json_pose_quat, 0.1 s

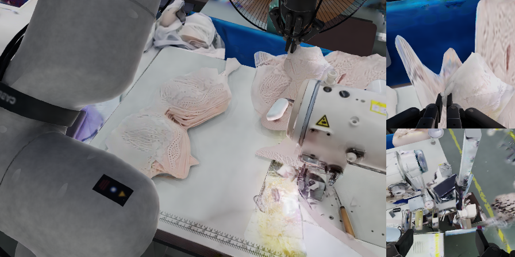R 350 -359 402, 48 0 -88, 1 -100 0, 89. L 730 429 95, 1 -1 -100, 14 -99 1, 11. Camera -103 13 724, 53 46 -71, 67 -75 1
{"right": {"position": [0.350, -0.359, 0.402], "rotation": [0.001, 0.969, 0.003, 0.247], "gripper": 0.089}, "left": {"position": [0.730, 0.429, 0.095], "rotation": [0.005, 0.998, 0.070, 0.004], "gripper": 0.011}}

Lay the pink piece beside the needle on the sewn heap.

{"left": {"position": [0.753, 0.431, 0.081], "rotation": [0.001, 0.998, 0.069, 0.003], "gripper": 0.000}}
